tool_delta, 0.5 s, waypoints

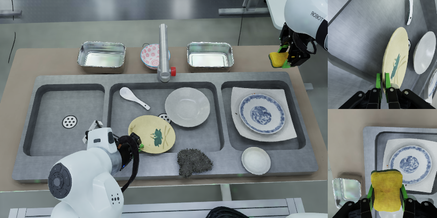R 391 645 534, 0 100 0, 11 0 -99, 44. L -70 808 296, 39 76 51, 47 -64 60, 5. Camera 878, 1 88 48, 100 -2 0

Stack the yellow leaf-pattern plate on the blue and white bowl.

R491505502499500500460 L500508491502500500495
